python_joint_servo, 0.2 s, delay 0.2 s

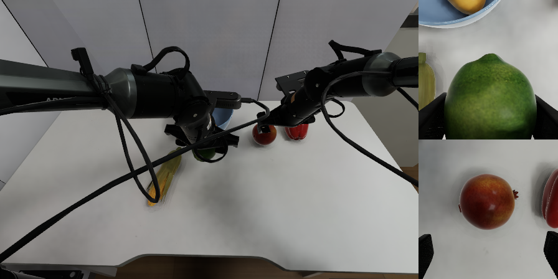R joints 14 103 -62 -4 27 4, 400 -199 122, 41 11 -91, 27 -96 1, 99. L joints -53 109 -77 19 45 -50, 309 3 139, 35 -9 -93, -23 -97 1, 66. Camera -1 -20 523, 65 3 -76, 2 -100 -2
right.servo_j([0.251, 1.796, -1.077, -0.075, 0.478, 0.065])
right.gripper.move(0.099)
left.servo_j([-0.918, 1.911, -1.337, 0.330, 0.782, -0.881])
left.gripper.move(0.066)

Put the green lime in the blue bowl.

right.gripper.move(0.100)
left.servo_j([-0.657, 2.192, -1.849, 0.107, 0.839, -0.265])
left.gripper.move(0.025)
